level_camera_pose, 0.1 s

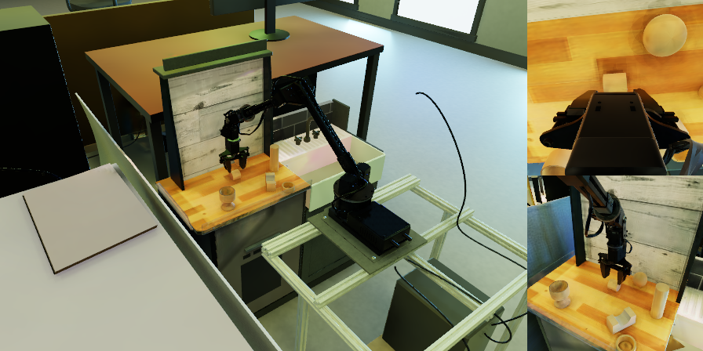R -89 716 1105, 1 100 -2, 87 0 49, 41. Camera 766, 0 56 83, 100 0 0
R478679526501600498587500549041

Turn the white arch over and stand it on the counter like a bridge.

R487675525502600492594501534042
